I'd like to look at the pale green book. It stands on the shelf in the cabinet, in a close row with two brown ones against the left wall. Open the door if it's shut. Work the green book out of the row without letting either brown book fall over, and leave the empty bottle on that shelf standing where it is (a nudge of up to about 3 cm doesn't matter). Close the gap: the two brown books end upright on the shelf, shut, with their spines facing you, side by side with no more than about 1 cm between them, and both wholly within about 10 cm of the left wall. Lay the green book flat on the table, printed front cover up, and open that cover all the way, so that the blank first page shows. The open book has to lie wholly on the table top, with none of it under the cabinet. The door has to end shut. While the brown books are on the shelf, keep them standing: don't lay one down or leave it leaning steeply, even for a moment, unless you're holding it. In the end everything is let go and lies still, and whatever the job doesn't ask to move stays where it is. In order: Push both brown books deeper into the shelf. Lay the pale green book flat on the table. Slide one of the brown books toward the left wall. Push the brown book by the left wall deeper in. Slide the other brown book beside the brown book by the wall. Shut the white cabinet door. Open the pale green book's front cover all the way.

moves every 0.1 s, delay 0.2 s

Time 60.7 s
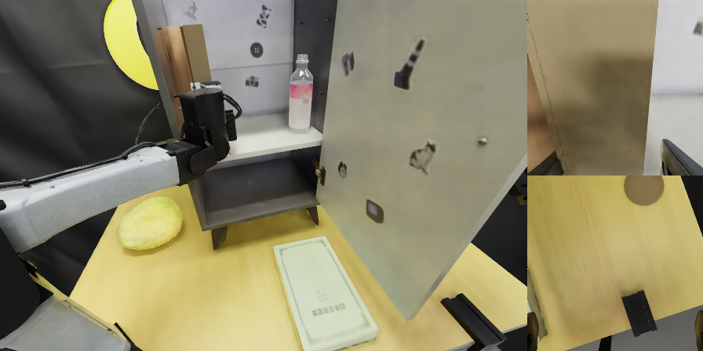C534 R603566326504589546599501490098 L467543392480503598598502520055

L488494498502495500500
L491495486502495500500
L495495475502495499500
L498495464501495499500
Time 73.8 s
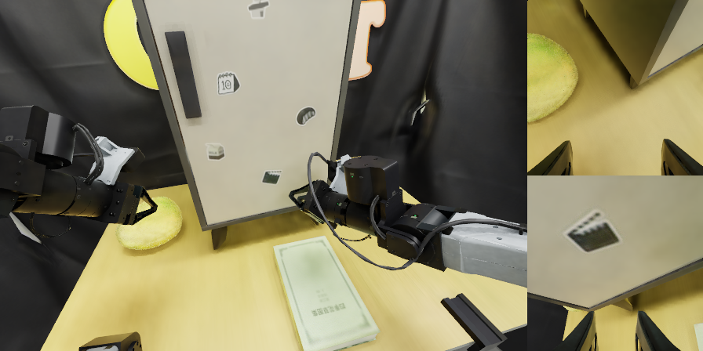C534 R520580349439534572563576517029 L436569335518574564596501472056

R521522471494479504500
R521523470494479504500
R520522470494478504506
R521523468493478504506
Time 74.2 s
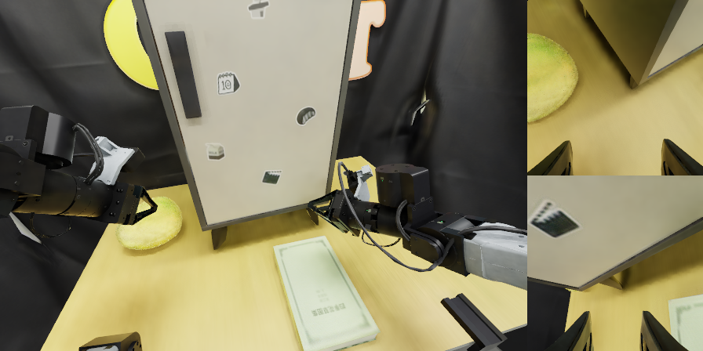C534 R531588347431537562558580517032 L436569335518574564596501472056

R520524467493478504506
R520526466492478504500
R520529466492477504505
R520532466490477504500
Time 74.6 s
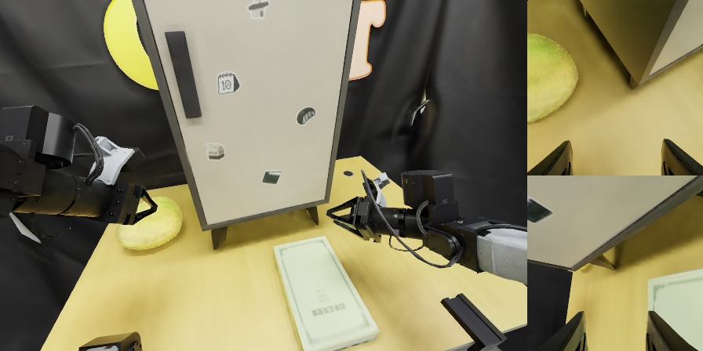C534 R542593344423538552553583518040 L436569335518574564596501472056

R519530466490478505500
R518524467492478506500
R517520469493478507505
R516521469492478508505
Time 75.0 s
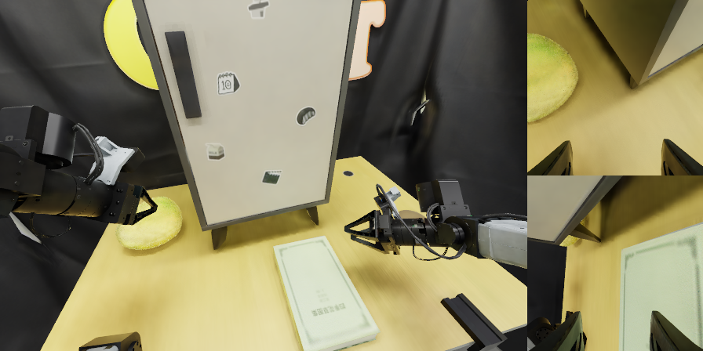C534 R552605340418543537551585514043 L436569335518574564596501472056

R512524467490479510505
R508525466488480512500
R501522468488483513500
R496515472488486513500
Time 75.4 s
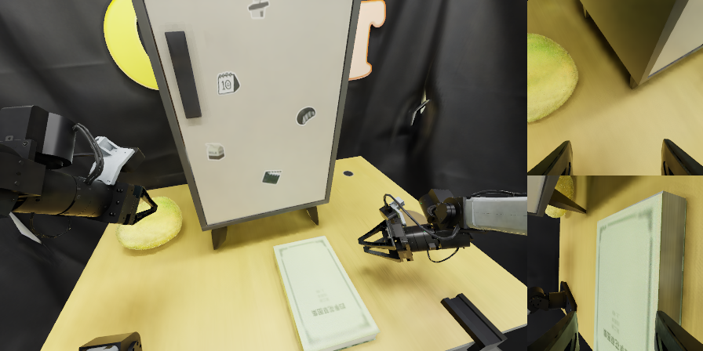C534 R561617338412544518547587514050 L436569335518574564596501472056

R492508476490489512500
R492497482493493510500
R492496485492495509500
R492496486492497509500
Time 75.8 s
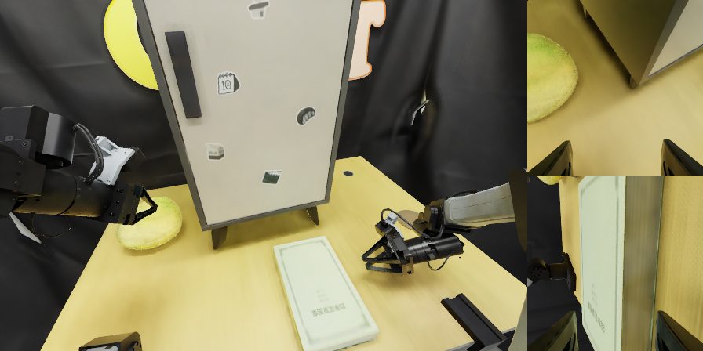C534 R562626334408540503540591511050 L436569335518574564596501472056

R493499488490497508500
R492499487490498508500
R493497488490498507500
R493496488490498507500
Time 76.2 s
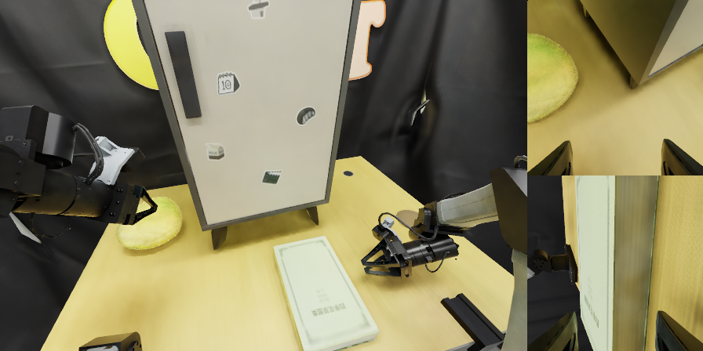C534 R562629334407537499537592510050 L436569335518574564596501472056

R493497488490498507500
R493497488490498506500
R493494487491499506500
R494490488492500505500
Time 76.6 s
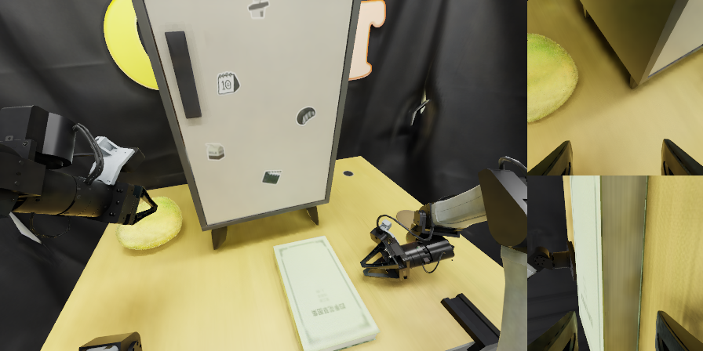C534 R562632334407535496535593508050 L436569335518574565596501472056

R494488488492500505500
R494488488492500505500
R494488489492500505500
R494489489492500505500
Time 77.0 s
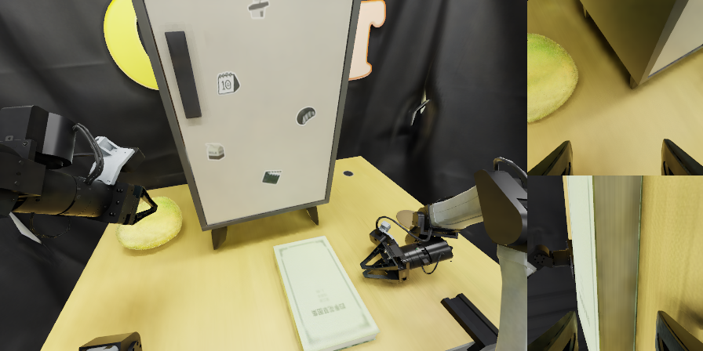C534 R562632333407535495535593508050 L436569335518574565596501472056

R494490490493501504500
R495491492494501504500
R495493494495501503500
R496494496497501503500
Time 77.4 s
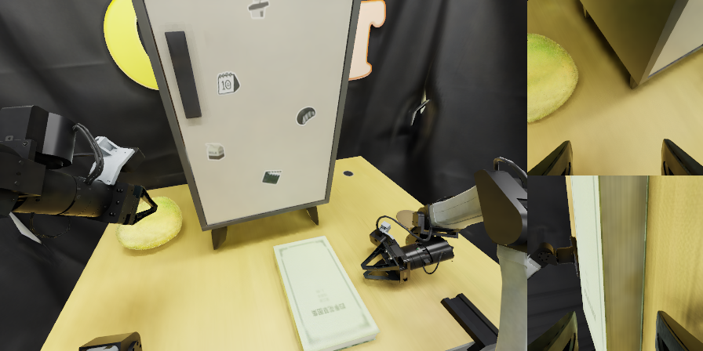C534 R561631331406533493533594504050 L436569335518574565596501472056

R497496498
R498498499
hold
hold
